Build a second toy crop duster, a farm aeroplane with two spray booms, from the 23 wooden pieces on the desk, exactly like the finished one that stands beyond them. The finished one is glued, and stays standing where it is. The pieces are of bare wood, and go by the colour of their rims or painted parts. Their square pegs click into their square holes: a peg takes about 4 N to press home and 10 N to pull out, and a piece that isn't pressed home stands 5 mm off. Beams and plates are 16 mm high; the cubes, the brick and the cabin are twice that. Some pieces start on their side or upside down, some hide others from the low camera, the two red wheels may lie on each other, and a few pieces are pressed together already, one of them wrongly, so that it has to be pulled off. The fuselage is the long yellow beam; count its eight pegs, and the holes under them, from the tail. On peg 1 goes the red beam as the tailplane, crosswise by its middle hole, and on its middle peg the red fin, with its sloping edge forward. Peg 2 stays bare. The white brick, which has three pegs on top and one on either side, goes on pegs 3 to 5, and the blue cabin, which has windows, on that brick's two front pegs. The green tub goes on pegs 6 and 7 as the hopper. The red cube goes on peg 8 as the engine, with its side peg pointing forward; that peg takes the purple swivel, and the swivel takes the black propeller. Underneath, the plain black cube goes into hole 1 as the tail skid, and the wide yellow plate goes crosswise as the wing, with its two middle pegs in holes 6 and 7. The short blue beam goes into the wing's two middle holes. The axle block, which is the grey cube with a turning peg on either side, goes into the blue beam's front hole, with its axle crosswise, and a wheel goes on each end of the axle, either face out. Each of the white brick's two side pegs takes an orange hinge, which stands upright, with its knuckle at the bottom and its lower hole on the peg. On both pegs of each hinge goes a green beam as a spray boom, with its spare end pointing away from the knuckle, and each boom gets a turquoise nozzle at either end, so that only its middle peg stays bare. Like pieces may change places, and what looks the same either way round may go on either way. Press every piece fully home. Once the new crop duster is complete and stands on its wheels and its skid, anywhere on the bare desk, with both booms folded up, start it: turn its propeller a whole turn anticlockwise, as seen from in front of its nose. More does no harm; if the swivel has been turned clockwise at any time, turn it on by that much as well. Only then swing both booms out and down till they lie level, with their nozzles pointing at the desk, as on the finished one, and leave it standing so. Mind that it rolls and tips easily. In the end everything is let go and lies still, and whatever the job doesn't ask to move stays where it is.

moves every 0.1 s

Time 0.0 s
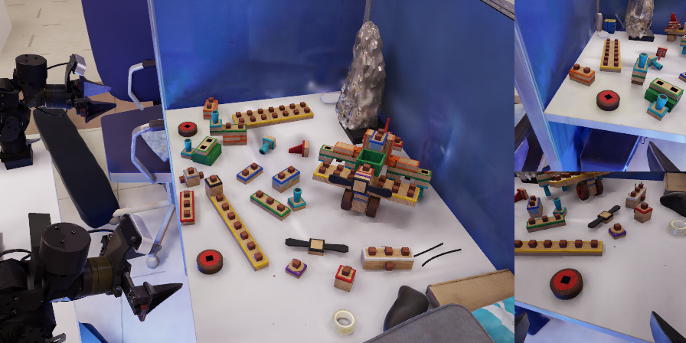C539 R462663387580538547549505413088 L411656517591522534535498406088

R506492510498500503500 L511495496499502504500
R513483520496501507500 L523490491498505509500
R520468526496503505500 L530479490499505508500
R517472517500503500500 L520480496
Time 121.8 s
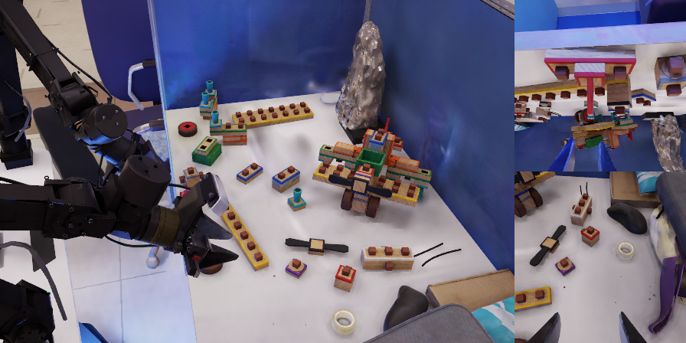C539 R490647383583554517523496403043 L453665447571570508490499599019

R525512522502510504500
R525513522502510505500
R525513522502510505500
R525513523502510505500
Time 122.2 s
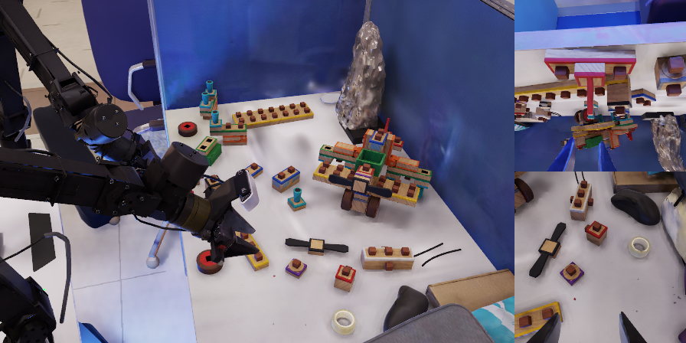C539 R500655393578562508512498401043 L453665447571570508490499599019

R524514523502510505500
R515508513501507503500
R513510512500507504506
R518512516500508505506
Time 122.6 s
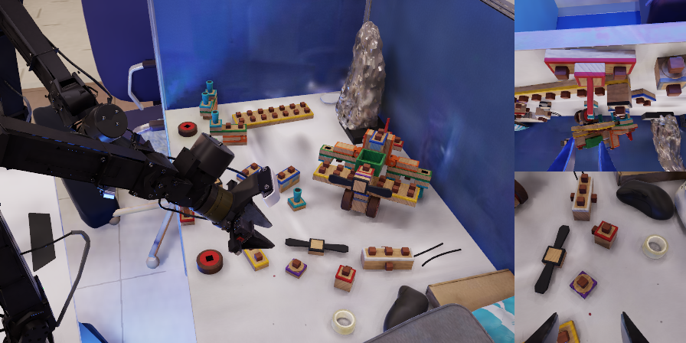C539 R507660401575566503504500400047 L453665447571570508490499599019

R521517522500509507500
R521518521500509507500
R521518521500509507500
R519517518500509506500
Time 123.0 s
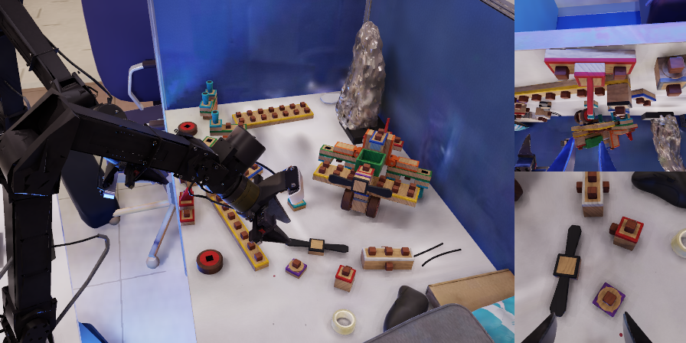C539 R515668410568573497495501400049 L453665447571570508490499599019

R512511511500507504500
R510508508499506504505
R510506508499505503505
R509507508499505503500
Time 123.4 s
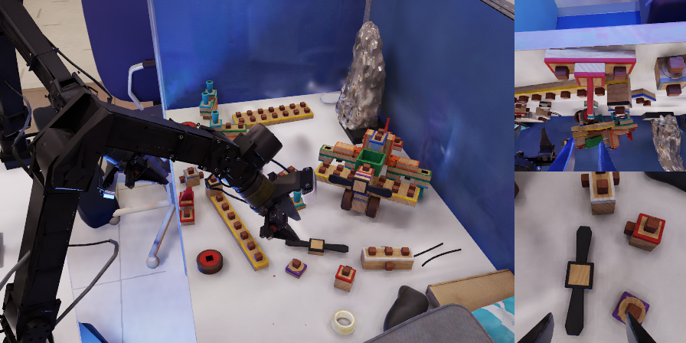C539 R520672415564577494490501401053 L453665447571570508490499599019

R507506505499504503500
R506504504499504502500
R505503502499503501500
R504502502498503501500
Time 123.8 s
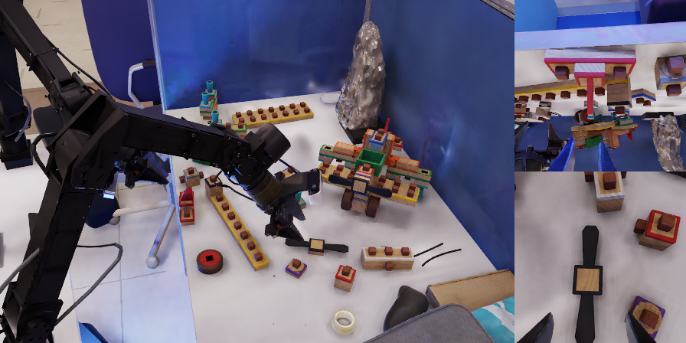C539 R522674418561579493487501401053 L453665447571570508490499599019

R504501502498503501500
R504501502499503501500
R504502501499503501500
R502501500
